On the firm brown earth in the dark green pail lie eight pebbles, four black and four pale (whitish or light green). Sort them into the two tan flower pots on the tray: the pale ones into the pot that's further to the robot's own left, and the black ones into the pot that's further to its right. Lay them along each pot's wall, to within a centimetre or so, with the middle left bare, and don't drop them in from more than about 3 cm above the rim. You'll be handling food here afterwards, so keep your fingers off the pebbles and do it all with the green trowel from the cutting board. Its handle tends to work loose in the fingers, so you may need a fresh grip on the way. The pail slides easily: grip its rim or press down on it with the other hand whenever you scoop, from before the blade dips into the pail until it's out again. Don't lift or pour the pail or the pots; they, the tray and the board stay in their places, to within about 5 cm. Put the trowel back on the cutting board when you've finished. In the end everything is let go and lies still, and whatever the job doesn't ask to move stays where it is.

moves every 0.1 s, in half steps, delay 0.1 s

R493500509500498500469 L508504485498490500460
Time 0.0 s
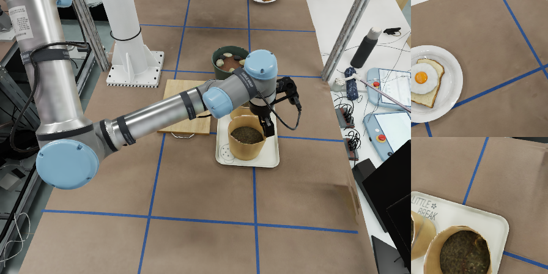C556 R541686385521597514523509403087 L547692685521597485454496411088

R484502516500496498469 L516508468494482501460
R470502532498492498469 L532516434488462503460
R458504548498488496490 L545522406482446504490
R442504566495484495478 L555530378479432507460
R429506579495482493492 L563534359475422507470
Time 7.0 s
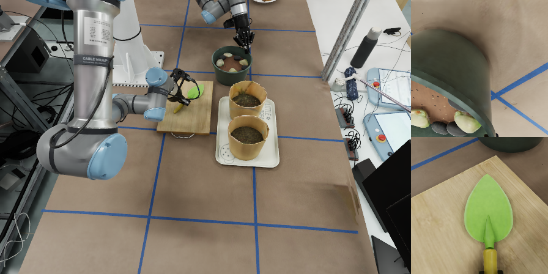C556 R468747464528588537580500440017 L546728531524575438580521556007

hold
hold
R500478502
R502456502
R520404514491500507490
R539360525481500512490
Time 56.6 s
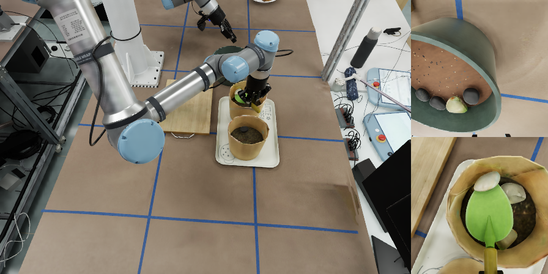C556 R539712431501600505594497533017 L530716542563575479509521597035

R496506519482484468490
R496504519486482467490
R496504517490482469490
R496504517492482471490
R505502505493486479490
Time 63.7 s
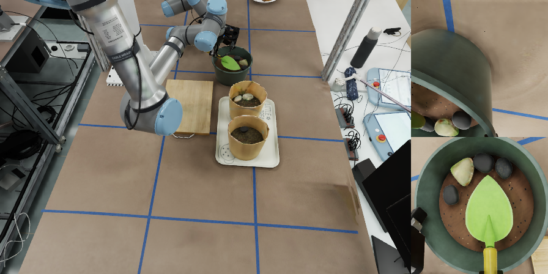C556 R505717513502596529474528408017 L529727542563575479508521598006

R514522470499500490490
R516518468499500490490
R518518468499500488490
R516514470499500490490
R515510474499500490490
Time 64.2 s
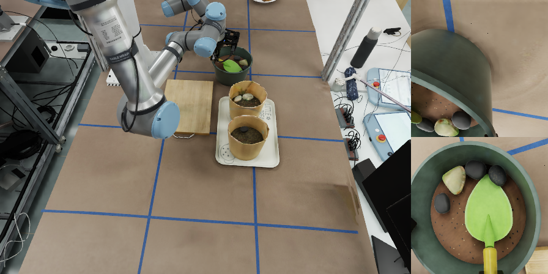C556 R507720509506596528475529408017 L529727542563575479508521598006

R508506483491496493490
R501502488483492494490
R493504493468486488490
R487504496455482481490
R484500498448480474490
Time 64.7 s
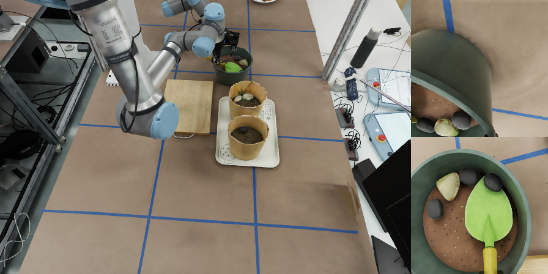C556 R508721507510597522479524405017 L529728542563575479508520598006

R482496498446480468490
R478496505453484462490
R477496509460488455490
R478492515472494455490
R478488519483496458490
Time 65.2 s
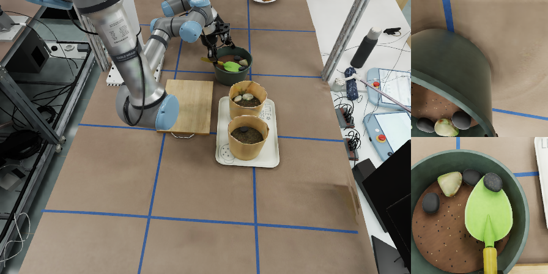C556 R505722507526596499490502401017 L529728542563575479508520598006

R484488516490498469490
R489490511496500480490
R492494503497500490490
R496498500
hold
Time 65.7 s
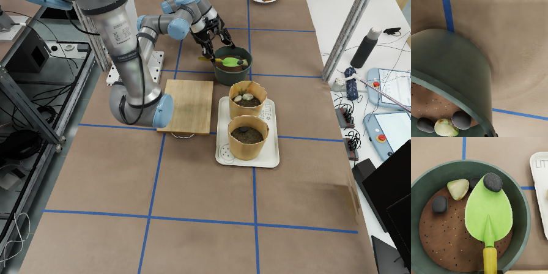C556 R503721510540591494491497400017 L529728542563575479508520598006

hold
hold
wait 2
R500484498498500496490
R500470496495500495490
R503448473491502491490
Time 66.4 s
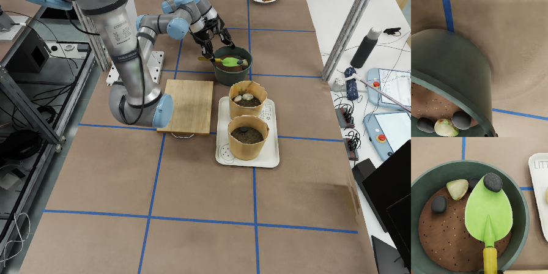C556 R503720509541591493491496400017 L529728542563575479508520598006

R504428455486506488490
R507434414489510489490
R509446380491516491490
R511464347493520495490
R517476327496524497490
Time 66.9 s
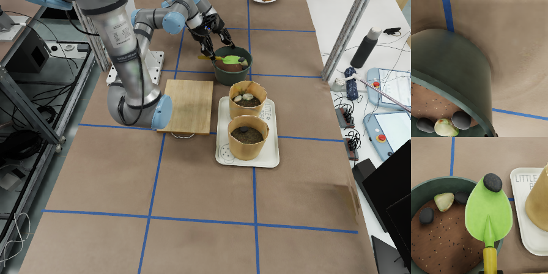C556 R503712500545588487487492401017 L529728542563575479508520598006

R519484314498524498490
R519488310500526500490
R520490308500526500490
R520492308500526500490
R522492306500526500490
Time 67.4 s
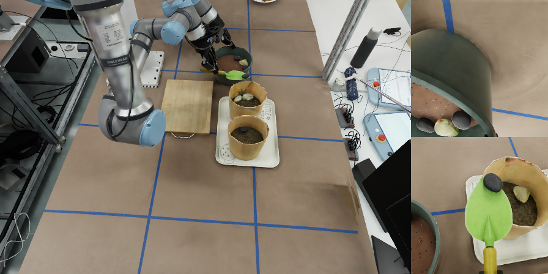C556 R506709473544588480474491404017 L529728542563575479508520598006

R522492306500526502490
R522492306502526502490
R524492306502526502490
R524492306502526500490
R524492306500526500490
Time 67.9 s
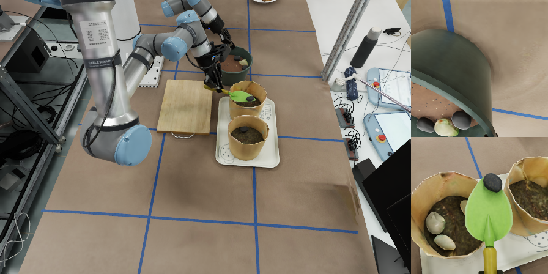C556 R509708444540588474462490408017 L529728542563575479508520598006

R524494318502524500490
R523494328502524502490
R519506363511520507490
R517518391520516512490
R515526426531512520490
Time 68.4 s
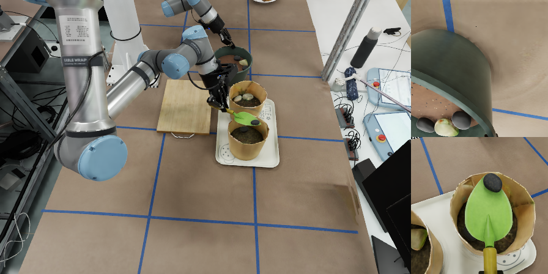C556 R512708418536589471451492413017 L529728542563575479508520598006

R514530450538508528490
R514524466539504535490
R515514476537502542490
R518508482537502542490
R520502485537504540490
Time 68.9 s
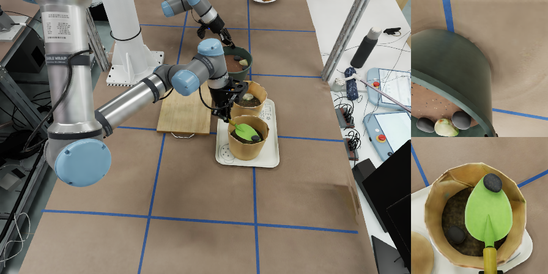C556 R514712410520597486448499415017 L529728542563575479508520598006

R523502487540508533490
R523502487540510529490
R523502489541512521490
R523502491540514517490
R519502492537516509490
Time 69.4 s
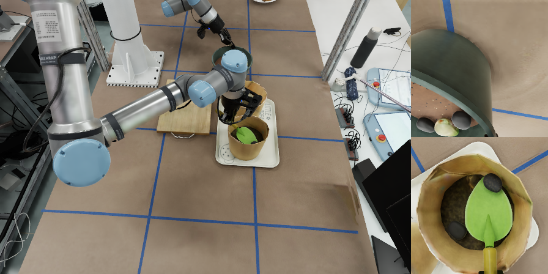C556 R517712408503600506444506417017 L529728542563575479508520598006

R517500494537518505490
R515500494532518502490
R513502490531518502490
R504500501523514503490
R497498510517510504490
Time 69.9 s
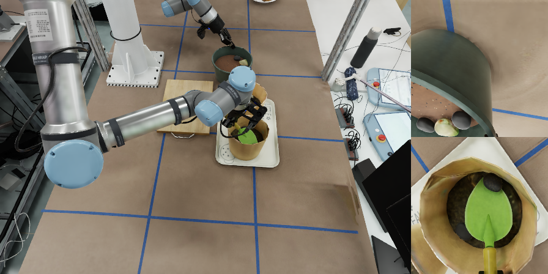C556 R519713408501597524437519425017 L529728542563575479508520598006

R501480512518506518490
R507462511524504529490
R506456517522502532490
R503454524520500528490
R500466520514500518490
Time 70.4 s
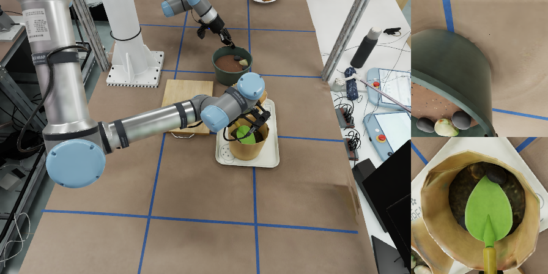C556 R519710410492594534432520429017 L529728542563575479508520598006

R500478516507500511490
R501488508505500505490
R502494504
R502496500
hold
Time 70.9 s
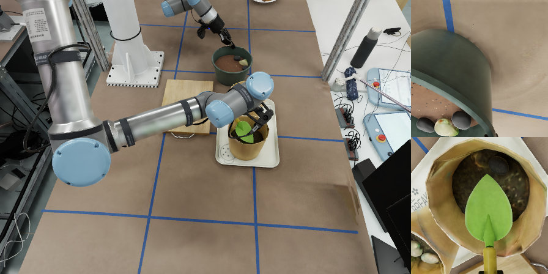C556 R519706412487591538431519430017 L529728542563575479508520598006

hold
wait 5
R506500503499508504490
R513498506499516508490
R518500498499516508490
R518500486499514506490
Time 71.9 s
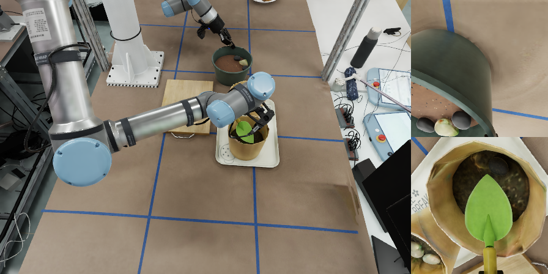C556 R520706412486591538429518432017 L529728542563575479508520598006

R519500473500508504490
R518502468
R515500472
R510500481
R502496498
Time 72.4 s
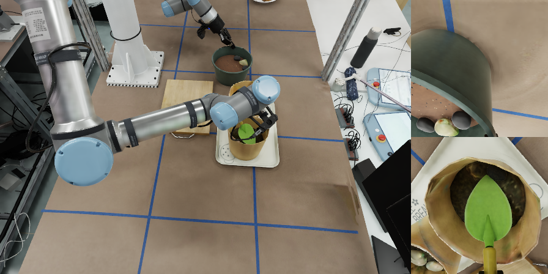C556 R523706409486591539426517435017 L529727542563575479508520598006

R494494515
R487490526
R482486536
R484490530
R487494522
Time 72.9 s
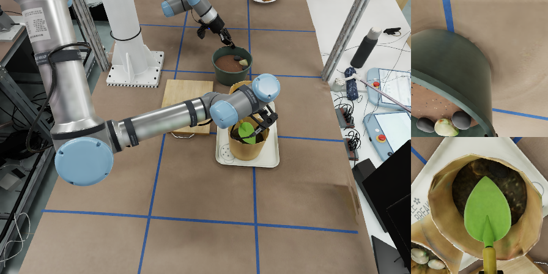C556 R522705411486591539426517435017 L529727542563575479508520598006

R492498513
R493500509
R495500505
R496500502
hold
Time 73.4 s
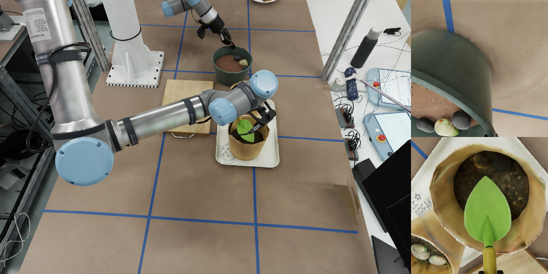C556 R521704413486591539426517435017 L529727542563575479508520598006

hold
hold
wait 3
R495494505492494499490
R489488509484486498490
R480474517469476494490
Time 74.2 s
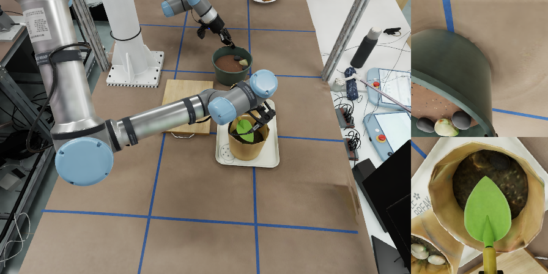C556 R521704413486591538426516435017 L529727542563575479508520598006

R470462522456468489490
R463444525449468480490
R457432528444472471490
R455432540452468470490
R454438554462466470490
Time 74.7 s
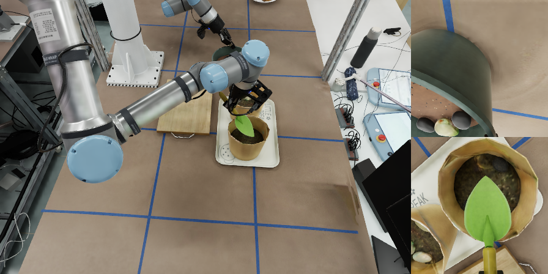C556 R516698416489598516437505423017 L529727542563575479508520598006

R457452576479456478490
R457466592492450487490
R462476603503442494490
R465484609510438497490
R470488613512434501490
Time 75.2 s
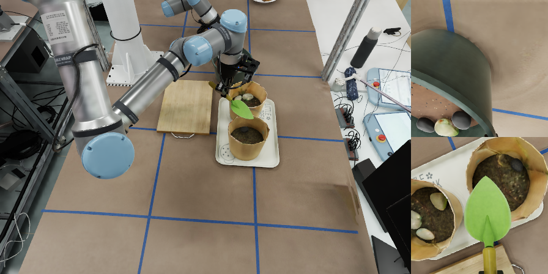C556 R510692427497600503457502410017 L529727542563575479508520598006

R474492612514434500490
R480492611514432502490
R486494611514432502490
R494496610514430502490
R499498609514430502490
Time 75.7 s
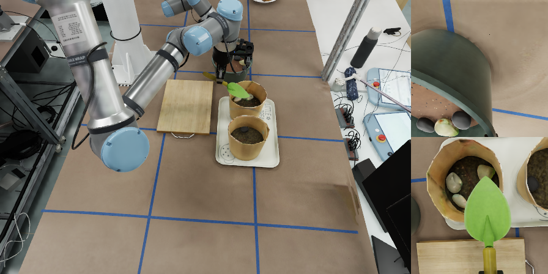C556 R506690444495599509490508401017 L529728542563575479508520598006

R506500610514430502490
R512502611514430502490
R518502613514430502490
R523504616515430504490
R529504619515432504490
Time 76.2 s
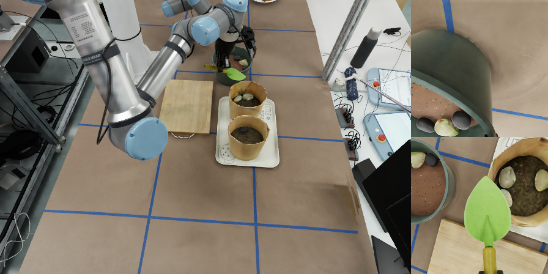C556 R507690460489599513526516405017 L529728542563575479508520598006

R533506623515432504490
R536510629512434502490
R539514634512436502490
R535544633510446503490
R528572631508456501490
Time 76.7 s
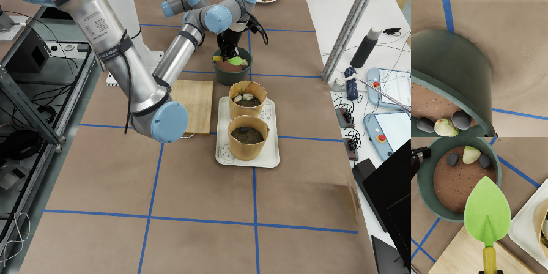C556 R512692479483597515557523421017 L529728542563575479508520598006

R520584608506470501490
R511586587504482500490
R505566558502490500490
R502544536
R502524520
